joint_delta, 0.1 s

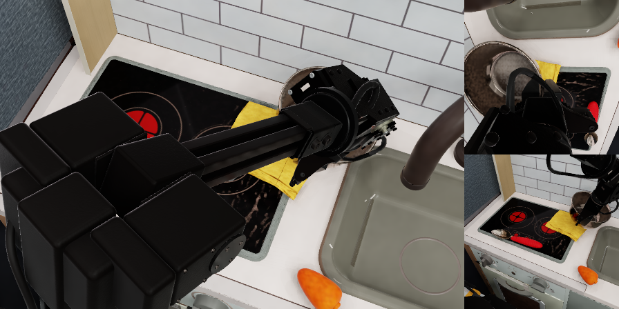R joints -23 18 17 24 53 57, 328 -81 79, 20 25 -95, -98 8 -19, 5. Camera -4 -129 610, 48 20 -85, 38 -92 0

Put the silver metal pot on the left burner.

R546462553487455545495
